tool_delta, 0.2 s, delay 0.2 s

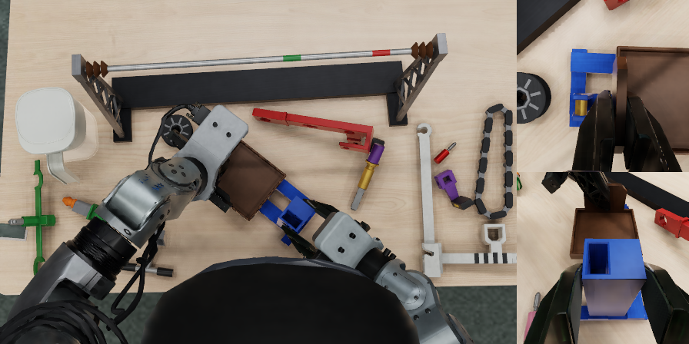R 53 743 78, -70 43 57, 63 0 77, 37. L -51 779 162, 31 87 38, 78 0 -62, 6. Camera 821, 0 98 18, 100 0 0

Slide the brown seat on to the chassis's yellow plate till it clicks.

R494498499501497500463 L504499502500501501494
